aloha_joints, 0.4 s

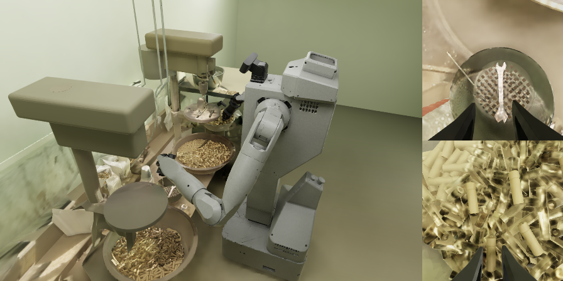R joints 46 -70 -22 122 -98 -40 -38, 421 -455 250, 48 -3 -88, -9 -100 -1, 20. L joints 17 38 -31 -97 -20 31 68, 550 163 157, 18 -43 -89, -98 -15 -13, 38. Camera -145 1185 1240, 31 -76 -56, -93 -38 0
[0.289, 0.659, -0.539, -1.699, -0.353, 0.537, 1.180, 0.42, 0.796, -1.219, -0.392, 2.138, -1.714, -0.704, -0.659, 0.22]

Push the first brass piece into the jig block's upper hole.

[0.289, 0.659, -0.539, -1.699, -0.353, 0.537, 1.180, 0.42, 0.843, -1.155, -0.468, 2.188, -1.630, -0.707, -0.640, 0.22]
